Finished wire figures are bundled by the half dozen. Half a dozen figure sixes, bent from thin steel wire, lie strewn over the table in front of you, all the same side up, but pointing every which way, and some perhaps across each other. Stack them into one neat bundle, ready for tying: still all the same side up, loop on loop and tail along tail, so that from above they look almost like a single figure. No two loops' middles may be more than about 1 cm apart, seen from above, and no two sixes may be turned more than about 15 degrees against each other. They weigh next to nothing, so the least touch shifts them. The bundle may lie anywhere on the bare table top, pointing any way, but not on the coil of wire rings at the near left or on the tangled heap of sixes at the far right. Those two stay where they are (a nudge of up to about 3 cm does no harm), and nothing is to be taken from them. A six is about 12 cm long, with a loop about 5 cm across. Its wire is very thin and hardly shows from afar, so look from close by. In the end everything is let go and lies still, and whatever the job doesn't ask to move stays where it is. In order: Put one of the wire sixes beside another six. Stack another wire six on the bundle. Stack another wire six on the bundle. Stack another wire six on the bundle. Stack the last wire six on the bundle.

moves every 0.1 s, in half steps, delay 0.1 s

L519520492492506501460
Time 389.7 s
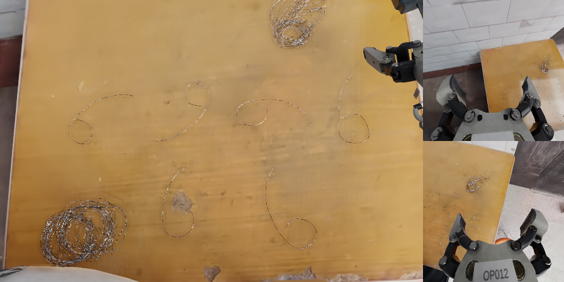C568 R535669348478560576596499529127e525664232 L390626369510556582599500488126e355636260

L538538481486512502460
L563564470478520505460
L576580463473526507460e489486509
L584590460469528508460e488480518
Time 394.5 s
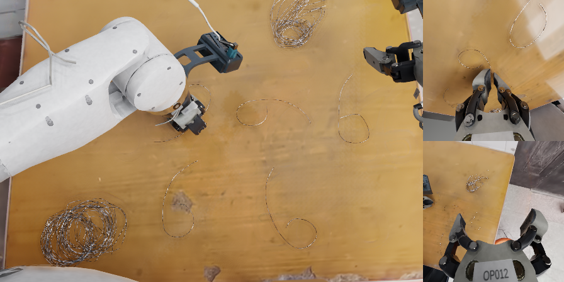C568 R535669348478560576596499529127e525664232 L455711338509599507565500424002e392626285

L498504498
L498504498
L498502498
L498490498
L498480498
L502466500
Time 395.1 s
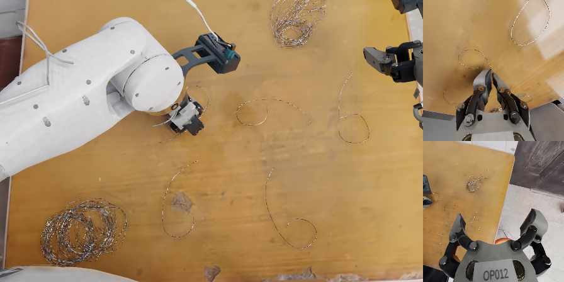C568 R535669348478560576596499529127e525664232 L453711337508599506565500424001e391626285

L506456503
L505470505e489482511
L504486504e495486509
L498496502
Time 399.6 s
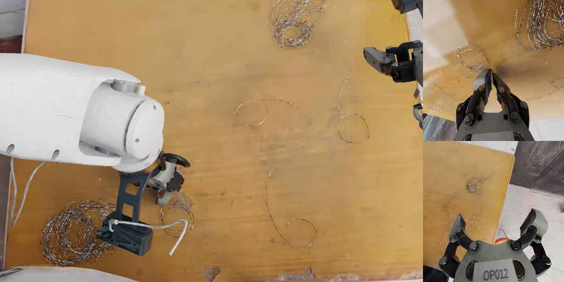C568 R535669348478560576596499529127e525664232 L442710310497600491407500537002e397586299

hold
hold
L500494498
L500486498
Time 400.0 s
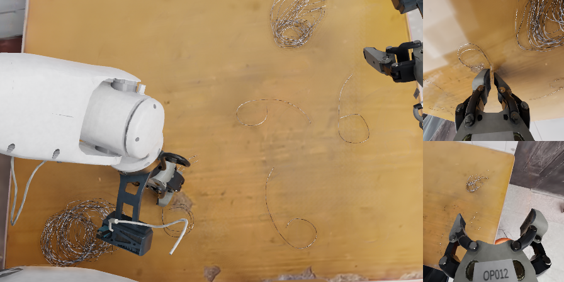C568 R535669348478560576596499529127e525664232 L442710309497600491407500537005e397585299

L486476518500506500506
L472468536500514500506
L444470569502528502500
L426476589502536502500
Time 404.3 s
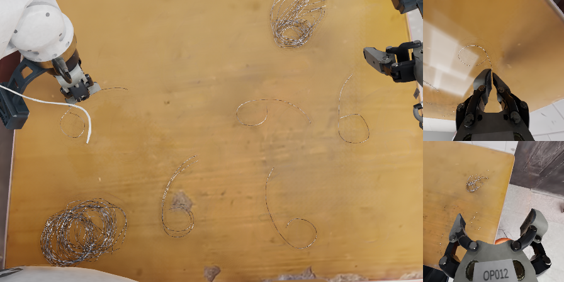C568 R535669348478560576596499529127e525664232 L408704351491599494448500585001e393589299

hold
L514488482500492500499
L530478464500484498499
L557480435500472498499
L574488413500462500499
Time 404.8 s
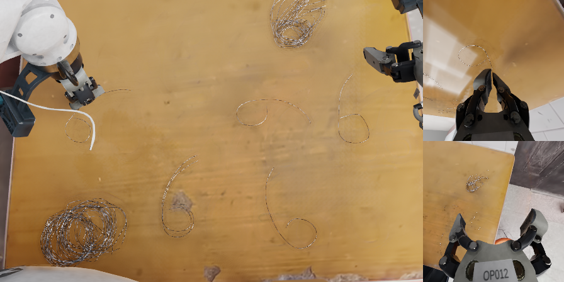C568 R535669348478560576596499529127e525664232 L412702347492600494439499580001e392584299

L585498397498462498499
L585502401498462498499
L583506402498462500499
L583510402498462498499
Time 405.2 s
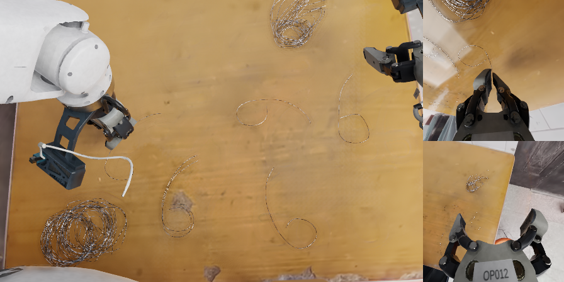C568 R535669348478560576596499529127e525664232 L427702328494600493418499557001e393579299

L571516415498468498499
L558520427498474500499
L541520451500484500499
L526518467498492498499
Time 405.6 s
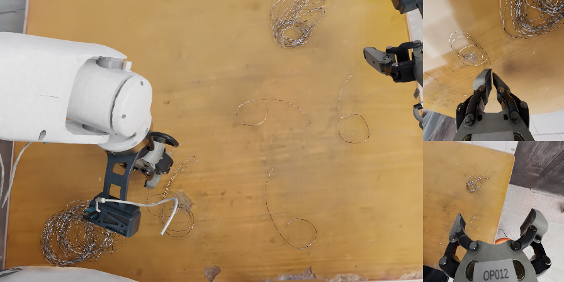C568 R535669348478560576596499529127e525664232 L440704314496600492407499537001e396581299

L510512485
L503504494
hold
hold
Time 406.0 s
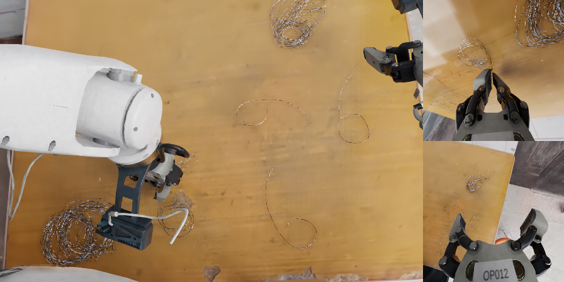C568 R535669348478560576596499529127e525664232 L442706311497599490406500534001e396584299

L500508500
L502514502502502502499
L500516502
L498514500
L498508500
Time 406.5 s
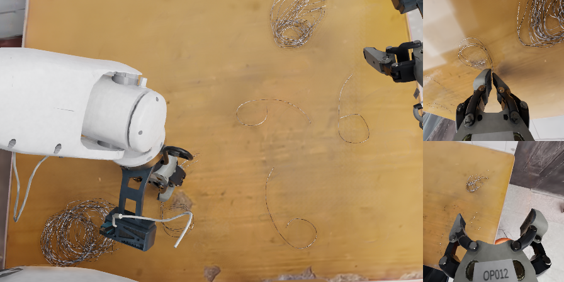C568 R535669348478560576596499529127e525664232 L443708311496600491406500535001e397585299

L500504500
L500502500500502500514
L498502500500502500508
hold
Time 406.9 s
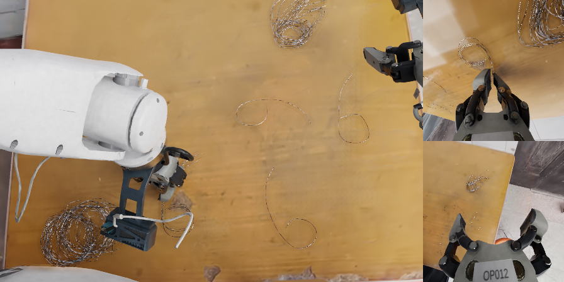C568 R535669348478560576596499529127e525664232 L443709311496600491406500535006e398585299

hold
L498494500
L500486500
L521474493500490500500
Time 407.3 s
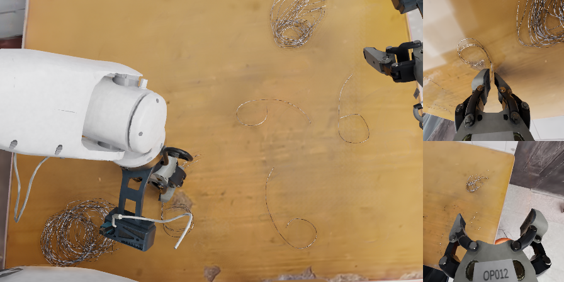C568 R535669348478560576596499529127e525664232 L442708311496600491406499535007e398585299

L545466487500478500500
L588472476500462498500
L615480466500450498500
L630490458500448496500
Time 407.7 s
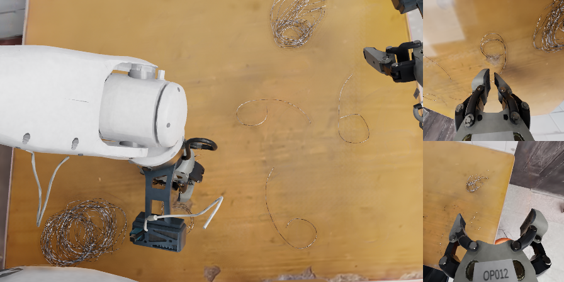C568 R535669348478560576596499529127e525664232 L453703308497600491401498514007e400586298

L630496460500446496500e558556483
L610504463498452496500e564542480
L590510475500464498500
L555516485500476500500
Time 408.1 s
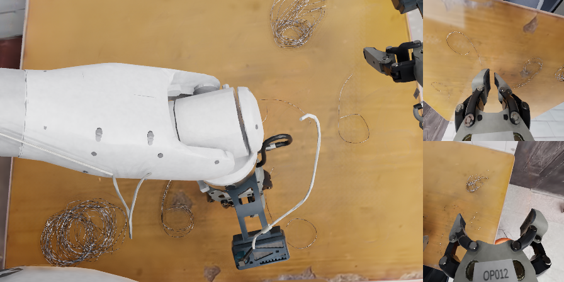C568 R535669348478560576596499529127e525664232 L476703300501600491403499477007e411596295

L535516490500486498500
L514510498500494500500e523494493
L506504499e516486498
L497500506
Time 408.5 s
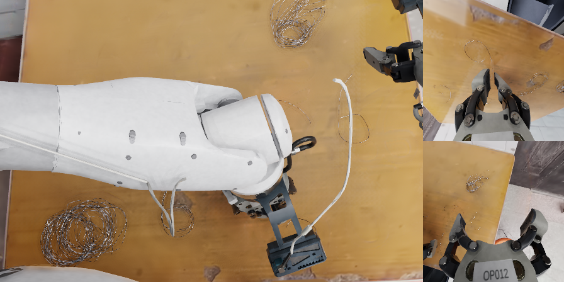C568 R535669348478560576596499529127e525664232 L483705298503599490405500468007e416600293

L498500504
hold
hold
L498510502
L498520500
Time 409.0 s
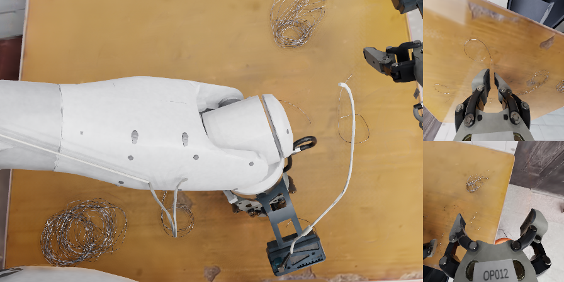C568 R535669348478560576596499529127e525664232 L483706299502600491405499469007e417599293

L498524498500500498500
L500524496
L498520496e513498494
L500514498e516492496
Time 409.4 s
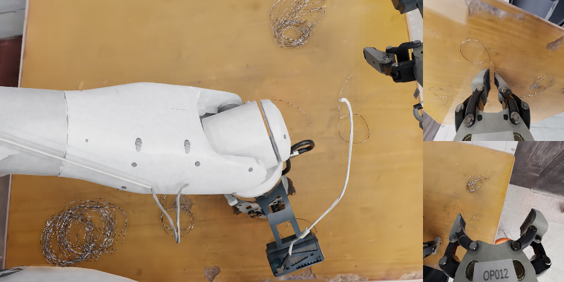C568 R535669348478560576596499529127e525664232 L483710299504599490405501468007e418601292

L496508502
L498508504
L500504500500500500492
L500504500500500500492
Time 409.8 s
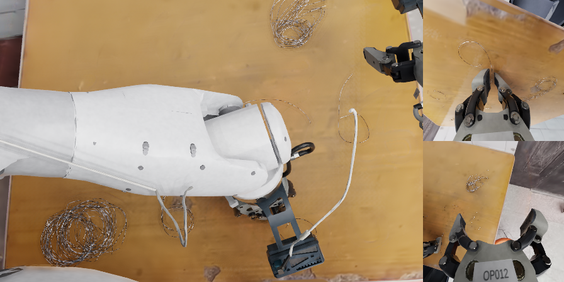C568 R535669348478560576596499529127e525664232 L483711299504599490405500468004e419601291

L498504498
L498504498
L498504498
L498502498
L498490498
L498480498
L502462498
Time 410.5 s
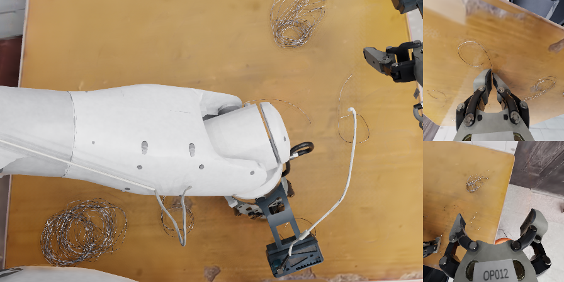C568 R535669348478560576596499529127e525664232 L482710299503600491405500468001e419600292

L502452498
L502468498
L502488498e504482502
L500498496e508490499
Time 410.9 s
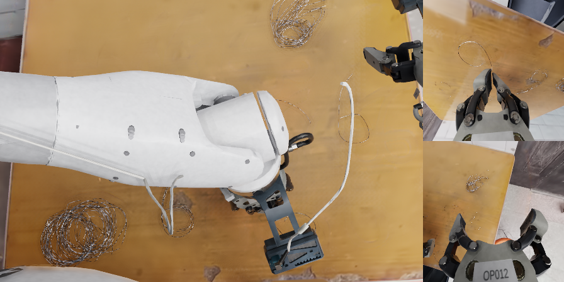C568 R535669348478560576596499529127e525664232 L482704299504599491405501468001e417595293

hold
hold
hold
hold
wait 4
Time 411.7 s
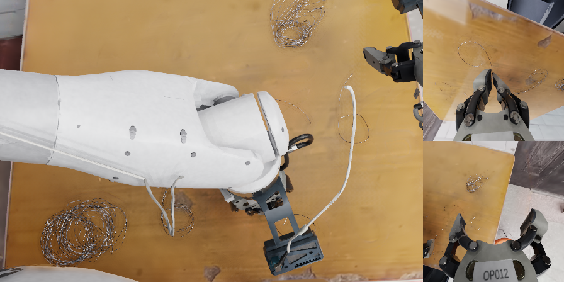C568 R535669348478560576596499529127e525664232 L482704299503599491405500469001e417593294

L479488507500510500499
L455476513500520500499
L417480530502536502499
L392490537502550502499
L374504541500552502499
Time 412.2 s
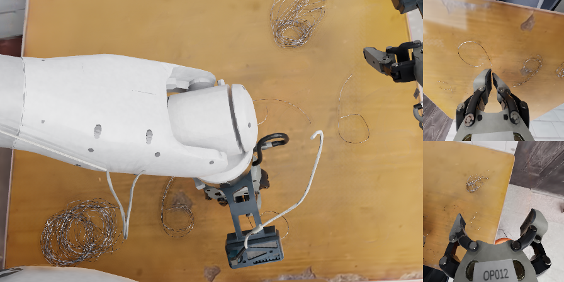C568 R535669348478560576596499529127e525664232 L471701302502599490401501489001e412587296

L374510539500552504499
L391516533500544504499
L411518527500536504499
L440518519500522502499
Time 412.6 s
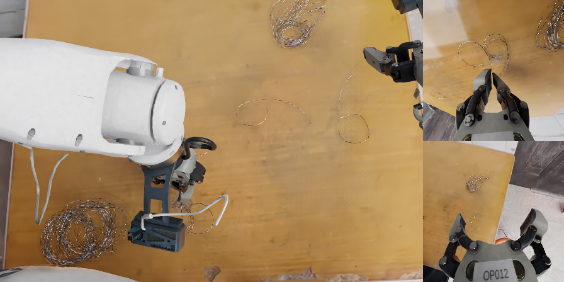C568 R535669348478560576596499529127e525664232 L450703309498599490403501524001e404579298

L463518510500512502499
L484512504
L494506503e490508501
Le490506501
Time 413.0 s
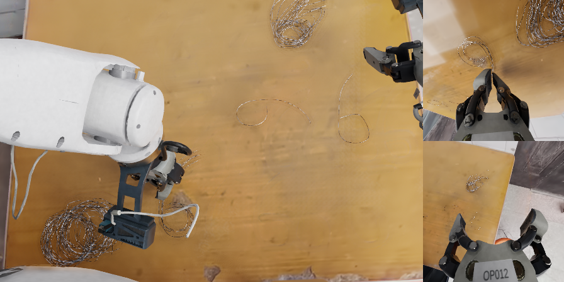C568 R535669348478560576596499529127e525664232 L443706311496599490406500533001e403579298

hold
hold
hold
hold
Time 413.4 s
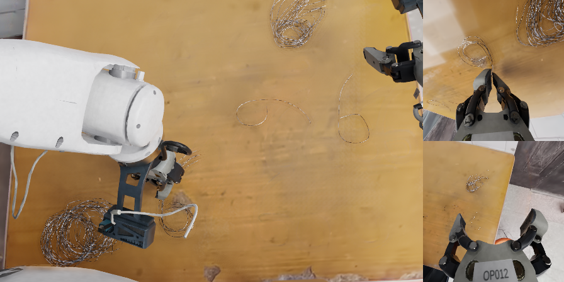C568 R535669348478560576596499529127e525664232 L443706311496599490405500533001e402579298

hold
hold
R474514499485488496460 L502506500
R449528496473474489460 L502514500502502500499
R417544498459458481460e576474564 L502516500
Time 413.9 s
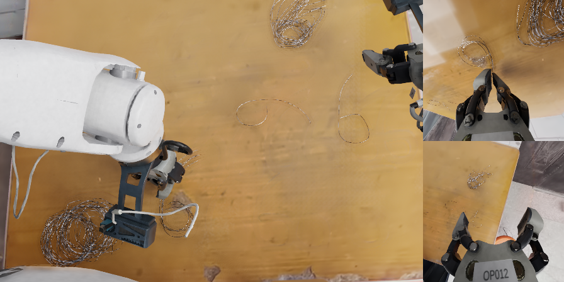C568 R532671347475567570594499534105e529662235 L443706311497600491405500533001e402580298

R399558496448448472460e637438585 L500514500
R395568496447446462460 L500508502
R403576493450446456460 Le488508501
R405580493454448455460e541384656 L498500500500500500514e486508502
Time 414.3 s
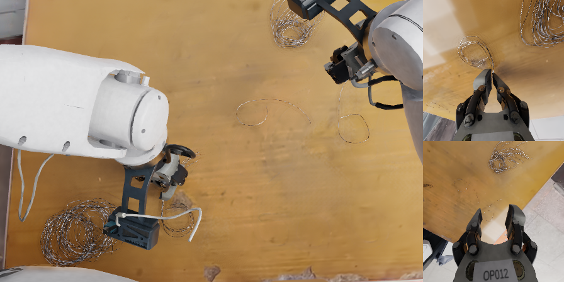C568 R511683346471590534577500564047e548650253 L443708311496600491406499534001e402582298

R410586492458448449472e488384669 L502500498498498498507
R429586496466456452486e452410643
R446582502475462455500e425438616
R476560505487476471500 L498492500
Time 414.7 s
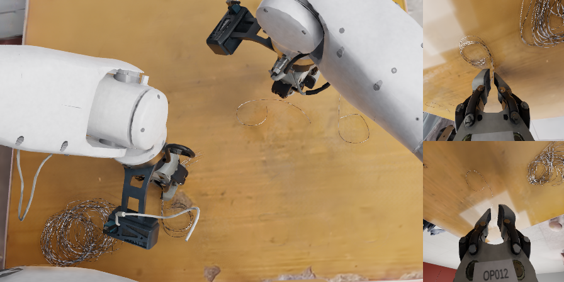C568 R493698344491599504554502584013e548635277 L443708311497600491406500533005e401583299

R492538503495490489500 L498486498
R504520502 L490464503500498500534
R498506500e506474515 L483448506500498500534
Re510466517 L448440524502494500523
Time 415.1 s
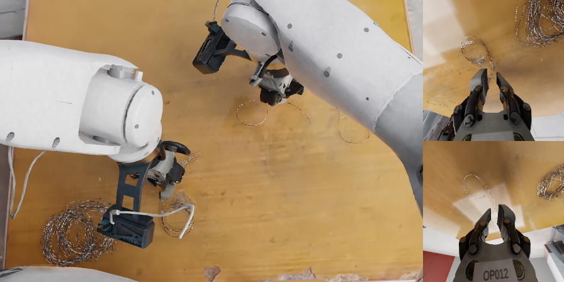C568 R491705344499600499548501588013e541631284 L442704311497600491405500533025e398579299

R511498505 L419440534500490500506
R506500501 L398450542500488500500
L394460543500488500500
Re506470513 L390472541500486502500
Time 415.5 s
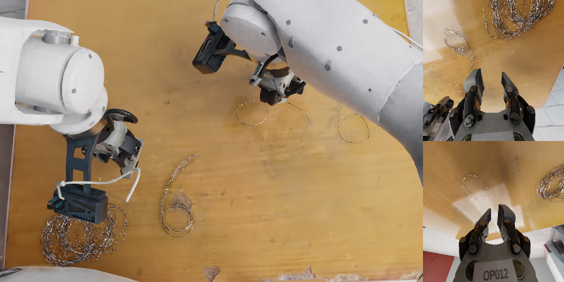C568 R491705345500600500548501588013e542628286 L426693318498600491404500526039e387569297

Re508464517 L390476543500486502500
R509498505 L406484537500488500500e440490487
L420488536502488500500e450496488
L446494522500492500500
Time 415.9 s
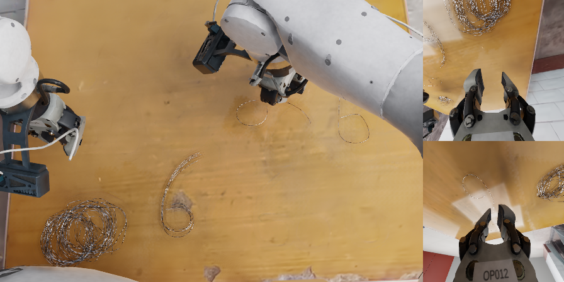C568 R491705345500600500547500588013e543624288 L406689326498600491402500518039e376565295

Re504470514 L462496517
Re504470514 L483496510
R508498503 L493498505
hold
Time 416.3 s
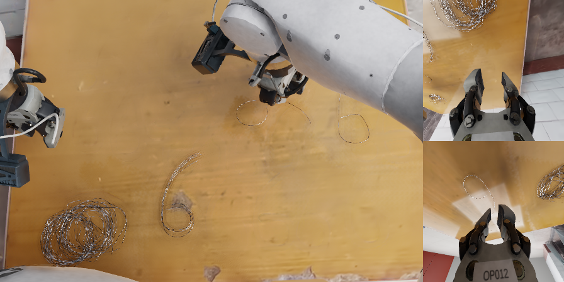C568 R491705345500600500547500588013e543621289 L400689329498600491401500516039e372565294

hold
hold
hold
hold
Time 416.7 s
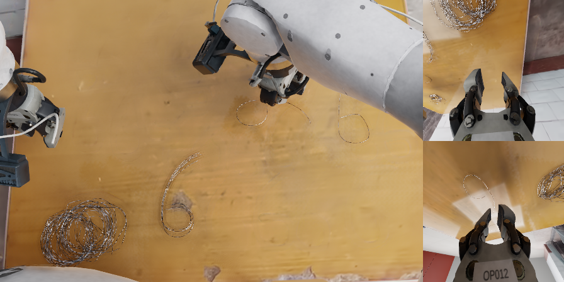C568 R491705345500600499548501588013e543621289 L400689329498600491401500516039e372565294

hold
hold
hold
R502506500
R506510497500502500500
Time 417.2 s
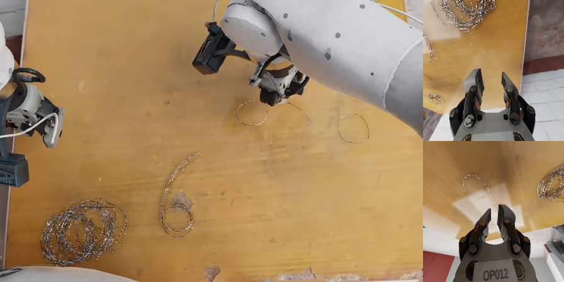C568 R491705345499600499548501588013e543621289 L400689329498600491401500516039e372565294

R507512495
R509514495500504498500e502488504
R505512495e501484506
R510510499
